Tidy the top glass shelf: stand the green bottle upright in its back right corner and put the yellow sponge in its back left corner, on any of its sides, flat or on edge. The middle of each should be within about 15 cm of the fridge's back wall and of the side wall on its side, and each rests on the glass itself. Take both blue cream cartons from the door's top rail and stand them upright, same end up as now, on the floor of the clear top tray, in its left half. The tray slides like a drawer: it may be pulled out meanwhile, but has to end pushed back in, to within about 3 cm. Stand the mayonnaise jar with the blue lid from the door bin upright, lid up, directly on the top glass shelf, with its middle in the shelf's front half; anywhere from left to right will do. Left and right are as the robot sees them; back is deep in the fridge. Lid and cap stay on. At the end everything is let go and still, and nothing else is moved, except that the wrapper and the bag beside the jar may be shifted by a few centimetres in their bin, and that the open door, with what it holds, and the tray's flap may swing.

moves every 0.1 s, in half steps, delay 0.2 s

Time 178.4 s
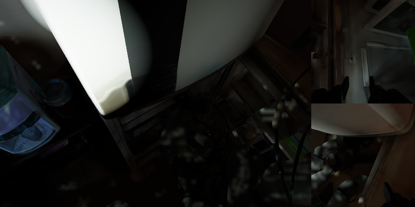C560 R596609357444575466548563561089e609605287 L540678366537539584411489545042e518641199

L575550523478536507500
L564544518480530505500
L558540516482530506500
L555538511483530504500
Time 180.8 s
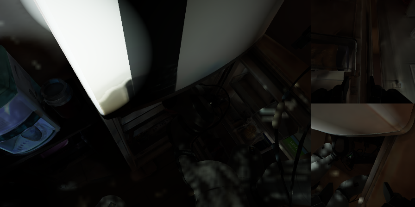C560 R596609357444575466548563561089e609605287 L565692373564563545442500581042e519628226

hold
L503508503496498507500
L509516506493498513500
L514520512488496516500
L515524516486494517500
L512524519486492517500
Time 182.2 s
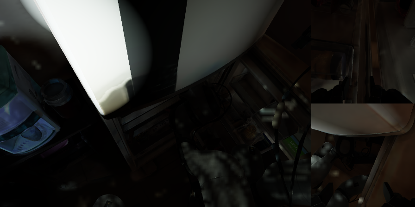C560 R596609357444575466548563561089e609605287 L567698376554576537443500582042e521631233

L503526505497496505500
L505528505499496506500
L504526507
L502520507
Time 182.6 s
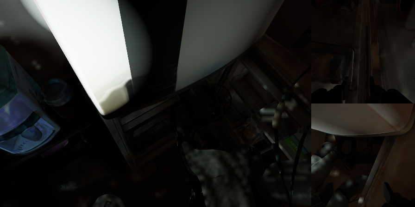C560 R596609357444575466548563561089e609605287 L568700376553577536443501582042e522632234

L503516505
L506514499500500502500
L510514494
L513514491500504502500
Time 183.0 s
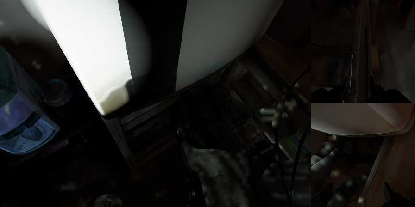C560 R596609357444575466548563561089e609605287 L567701376552577536443500582042e522633235

L514514487500506502500
L514512483500508502500
L514512483501508502500
L512510486501506502500
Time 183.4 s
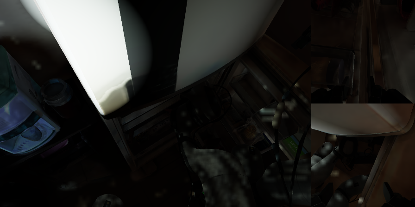C560 R596609357444575466548563561089e609605287 L568702375553577535444501583042e522633235

L509510488
L503498488503502497500
L499486487506500493500
L489468485510498486500
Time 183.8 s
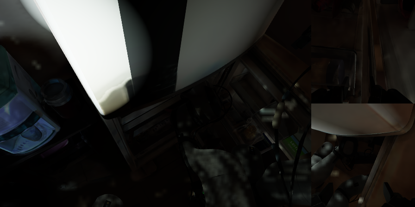C560 R596609357444575466548563561089e609605287 L569702375553578534446500584042e522633235

L480450483514496479500
L467440473517496473500
L459436465520500470500
L466456446517504473500
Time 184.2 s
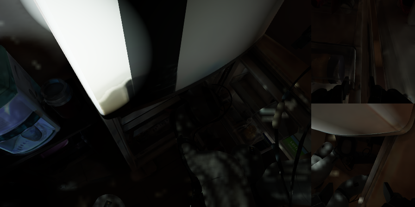C560 R596609357444575466548563561089e609605287 L568698375557573537446500584042e522632233

L475478436511506480500
L485494435506506485500
L492498449504504491500
L494498457504504493500
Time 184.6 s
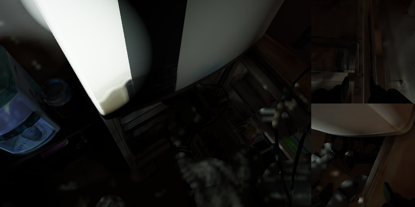C560 R596609357444575466548563561089e609605287 L565692370566564540449499586042e518627227

L494498466504502493500
L494498468504502493500
L494498468504502493500
L496496468503502495500
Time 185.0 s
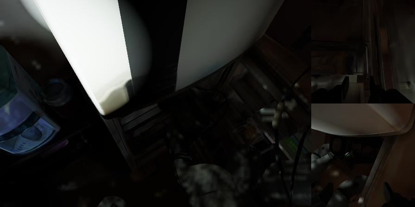C560 R596609357444575466548563561089e609605287 L565693365568563538451500587042e516625224

L496496468503502495500
L496494468504502493500
L494494474504502493500
L495494480501500494492
